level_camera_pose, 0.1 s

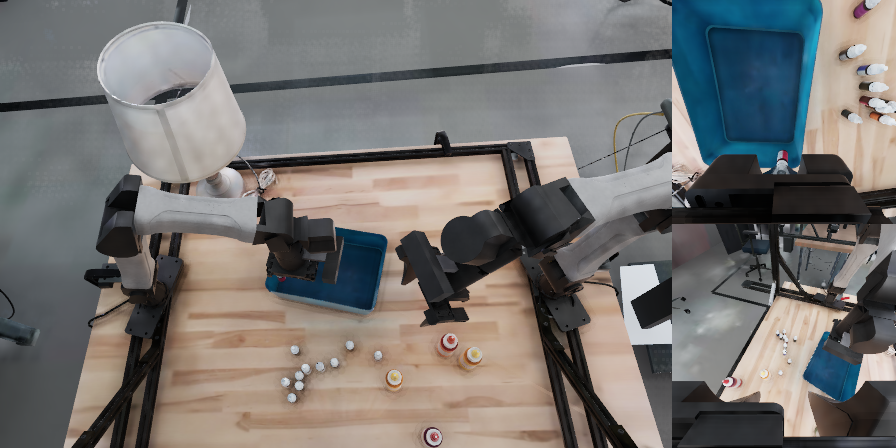R 71 704 206, -71 66 -25, -33 -1 94, 72. L -201 890 339, 0 100 -1, -18 -1 -98, 13. Camera 1001, -8 89 45, 100 9 0
R518676301429566475467499594072 L450722335500600499482499402013

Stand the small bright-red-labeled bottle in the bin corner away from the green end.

R518676301429566476467499594072 L451723335503600500480501402000
